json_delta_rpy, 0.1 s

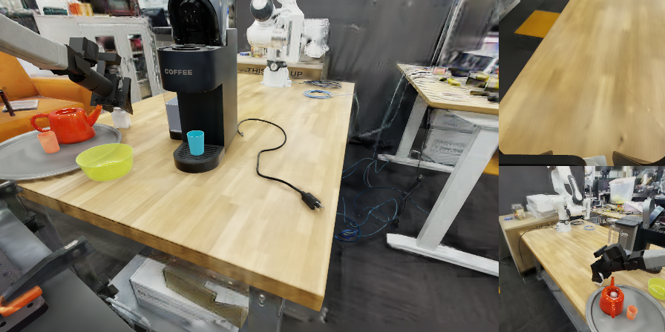R 577 363 52, 74 34 -58, 42 -91 0, 70. Camera 130 -445 323, 73 46 -51, 54 -84 2

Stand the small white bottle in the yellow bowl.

{"arm": {"rotation": {"roll": -0.1, "pitch": -0.2, "yaw": -0.2}, "grip": 0.87}}
